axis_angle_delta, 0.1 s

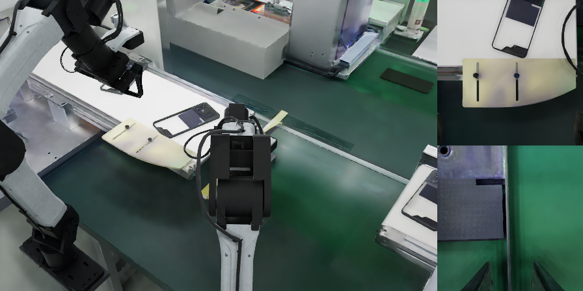R 434 22 26, 44 -3 -90, 0 -100 3, 30. L 273 270 300, 46 -1 -89, 0 -100 2, 98. Camera -214 -358 822, 59 44 -67, 60 -80 0

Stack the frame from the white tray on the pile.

right position: 0.1 0.2 3.6; rotation: 0.74 -0.67 0.02 1.4
left position: 0.0 0.0 0.0; gripper: 9.8
